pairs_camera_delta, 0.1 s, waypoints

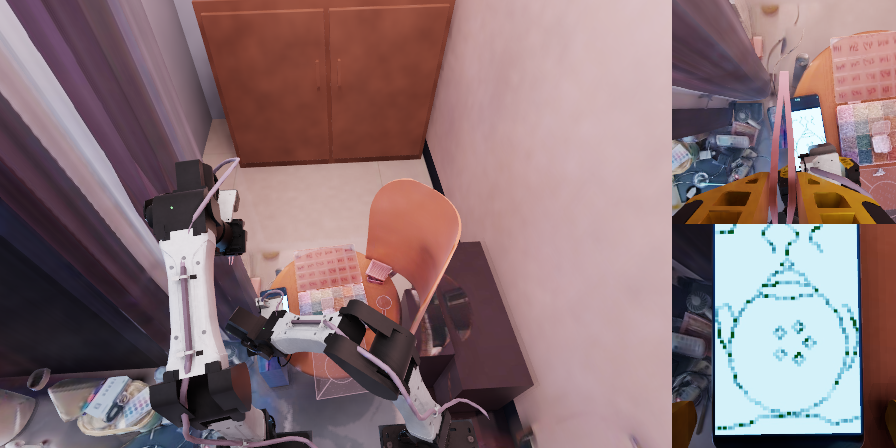R -151 292 900, -8 23 97, 98 -18 12, 94. L -218 43 715, -1 24 97, 100 -5 2, 12. Camera 894, -2 -65 -76

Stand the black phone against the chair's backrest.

R: position x=+0 y=+1 z=+0 rotation rx=-0.1 ry=+0.0 rz=-0.2 | L: position x=+0 y=+1 z=+1 rotation rx=+0.0 ry=-0.3 rz=-0.5 grip=-4
